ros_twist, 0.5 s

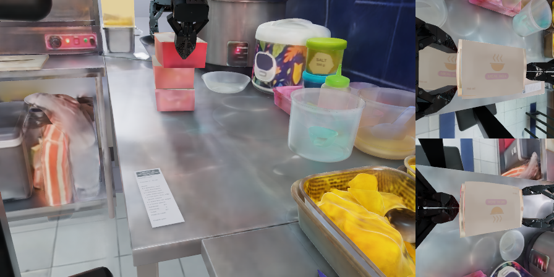R 332 20 209, 10 47 -88, 98 -22 -1, 0. L 376 225 195, -10 -47 -88, -98 20 0, 75. Camera -42 -861 399, 41 81 -41, 90 -44 3

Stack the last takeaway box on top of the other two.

right_twist: {linear: {x: 0.005, y: 0.049, z: -0.001}, angular: {x: 0.00, y: 0.01, z: -0.05}}
right_gripper: {position: 0.000}
left_twist: {linear: {x: 0.013, y: 0.048, z: -0.002}, angular: {x: 0.00, y: 0.00, z: -0.03}}
left_gripper: {position: 0.074}
